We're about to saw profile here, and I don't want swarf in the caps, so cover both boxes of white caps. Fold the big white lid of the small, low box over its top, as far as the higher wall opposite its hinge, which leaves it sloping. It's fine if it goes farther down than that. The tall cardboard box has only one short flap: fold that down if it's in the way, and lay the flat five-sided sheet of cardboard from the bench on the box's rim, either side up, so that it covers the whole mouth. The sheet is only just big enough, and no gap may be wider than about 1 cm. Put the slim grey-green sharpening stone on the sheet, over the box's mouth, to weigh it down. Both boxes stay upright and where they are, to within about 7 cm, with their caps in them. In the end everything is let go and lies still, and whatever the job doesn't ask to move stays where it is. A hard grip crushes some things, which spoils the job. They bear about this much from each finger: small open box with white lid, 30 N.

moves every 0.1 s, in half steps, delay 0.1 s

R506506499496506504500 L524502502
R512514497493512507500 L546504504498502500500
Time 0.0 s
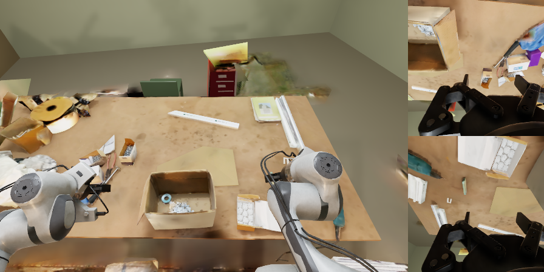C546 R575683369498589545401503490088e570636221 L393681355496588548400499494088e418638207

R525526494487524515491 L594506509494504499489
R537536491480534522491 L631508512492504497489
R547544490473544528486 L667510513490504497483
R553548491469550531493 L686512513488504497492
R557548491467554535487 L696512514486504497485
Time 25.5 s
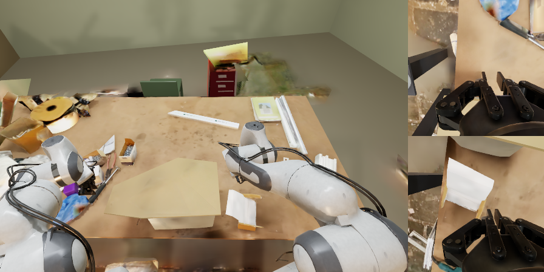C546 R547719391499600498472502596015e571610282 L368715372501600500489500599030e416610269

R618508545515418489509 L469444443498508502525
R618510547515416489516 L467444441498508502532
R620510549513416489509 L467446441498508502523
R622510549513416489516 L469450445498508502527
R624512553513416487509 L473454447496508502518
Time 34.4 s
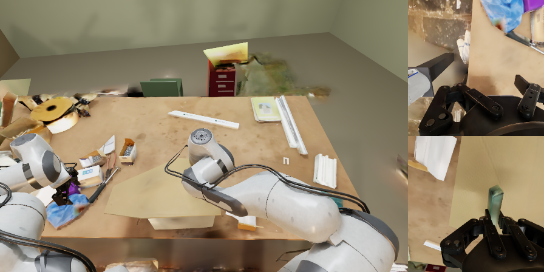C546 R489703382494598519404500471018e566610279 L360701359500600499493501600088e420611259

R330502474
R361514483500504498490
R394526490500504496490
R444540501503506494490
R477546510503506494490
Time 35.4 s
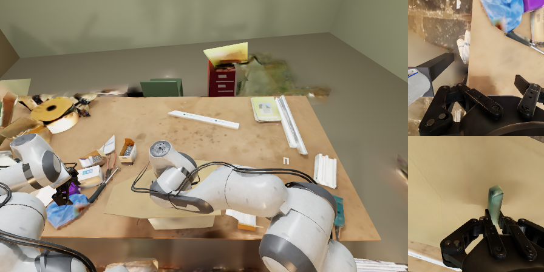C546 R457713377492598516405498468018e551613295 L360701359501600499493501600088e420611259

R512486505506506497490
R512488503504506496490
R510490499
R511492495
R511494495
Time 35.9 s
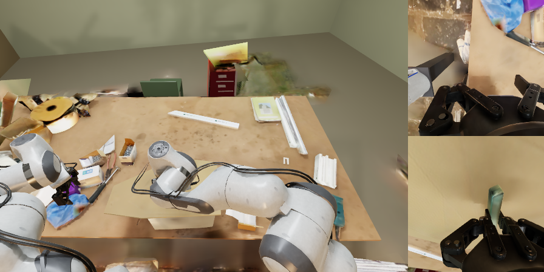C546 R457712378493598519404499471018e551613295 L360701359501600499493501600088e420611259

R511496495
R508498497
R504502496
R502504496
R500504498
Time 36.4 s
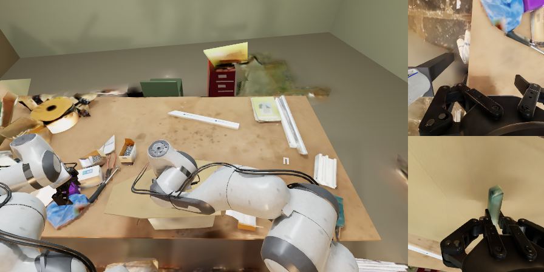C546 R458711378495598519404500472018e552613294 L360701359501600499493501600088e420611259

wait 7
R500508500
R500514500
R498518502
R496520502
R493518505
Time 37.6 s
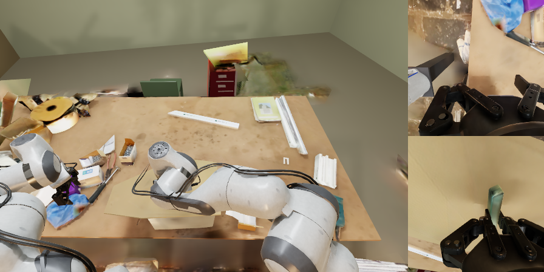C546 R459713377496598518404501471018e552613294 L360701359501600499493501600088e420611259

R491518507
R491514507502498502531
R489512509502500502531
R489508509502500504530
R489504509502500504521
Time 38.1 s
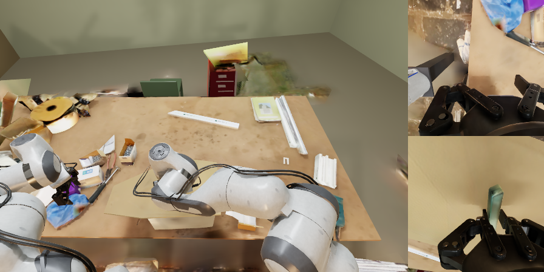C546 R459714376496598518404501471033e552613294 L360701359501600499493501600088e420611259

R492484503502500502511
R494464497
R501422490
R510388481
R545380474
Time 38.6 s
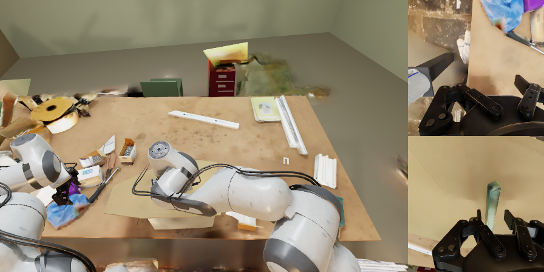C546 R459708377495598520404501471049e554612292 L360701359501600499493501600088e420611259

R575386471
R619420475494496501510
R652452482494496501510
R674480486494496501514
R682492485496496502505
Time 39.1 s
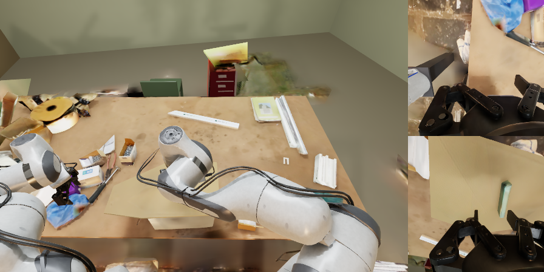C546 R475690375496598520404502473059e565611279 L360701359501600499493501600088e420611259

R683496481496496504510
R679494478498494504505
R677490478498494504511
R675488478498494504506
R673488480500494504511
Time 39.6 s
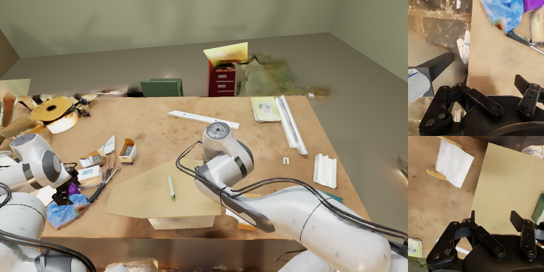C546 R509688375496598519404501473073e579613263 L360701359501600499493501600088e420611259

R672488484500494502505
R664490487502494500510
R656490488502494500505
R625492491502494500507
R599492493
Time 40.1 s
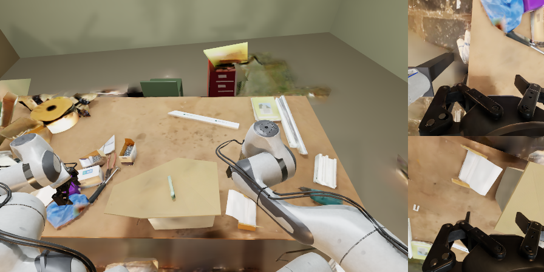C546 R540685373494598518404499473086e587619249 L360701359501600499493501600088e420611259

R561494496
R532498497500496496500
R514500499500496496500
R508500501500496496500
R508500501500496496500
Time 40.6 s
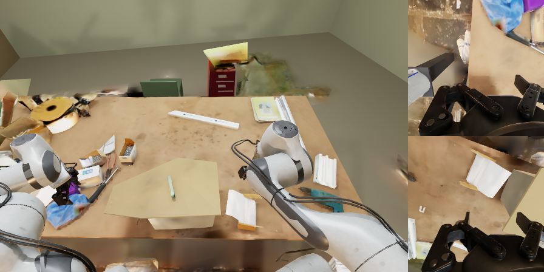C546 R549684372493598519404498473088e589621245 L360701359501600499493501600088e420611259

R508498503500496496500
R508498503
R506498501
R504498500
hold
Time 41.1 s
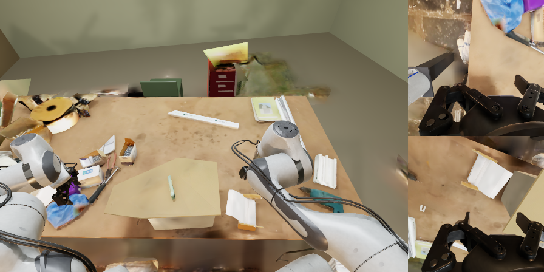C546 R550684372494598519404499471088e589621244 L360701359501600499493501600088e420611259

hold
hold
hold
hold
hold
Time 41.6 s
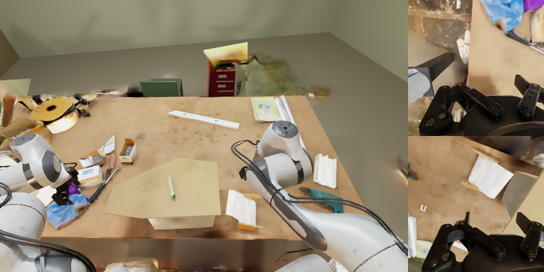C546 R550684372494598519404500471088e588621244 L360701359501600499493501600088e420611259

hold
hold
hold
hold
hold
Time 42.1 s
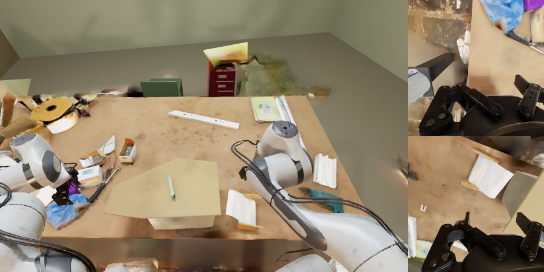C546 R550684372494598519404500471088e588621244 L360701359501600499493501600088e420611259

hold
hold
hold
hold
hold
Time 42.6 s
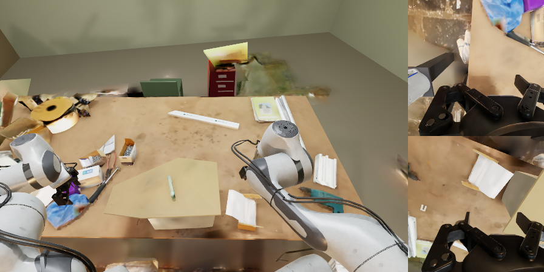C546 R550684372494598519404500471088e588621244 L360701359501600499493501600088e420611259

done
